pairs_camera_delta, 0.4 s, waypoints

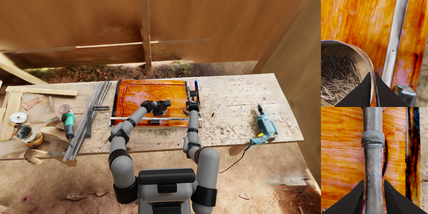R 234 -16 1393, -2 -8 100, 100 -5 2, 29. L 10 45 1335, 44 41 80, 18 83 -53, 6. Camera 1234, -1 -52 -85

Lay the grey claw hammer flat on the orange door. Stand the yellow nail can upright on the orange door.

R: position x=-3 y=+1 z=+3 rotation rx=+0.0 ry=-0.1 rz=+0.8 grip=-29 | L: position x=+8 y=+3 z=+6 rotation rx=+0.8 ry=+0.6 rz=+0.7 grip=-6
